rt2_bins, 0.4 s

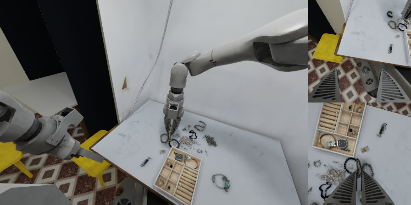R 254 -70 78, -8 4 -100, 23 97 2, 12. L 62 274 145, 38 -14 -91, -35 -94 0, 119. Base. Camera -236 23 577, 85 0 -53, 1 -100 2

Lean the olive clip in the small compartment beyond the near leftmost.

0 92 133 129 131 140 114 240 128 128 128 128 128 128 3 128 128 128
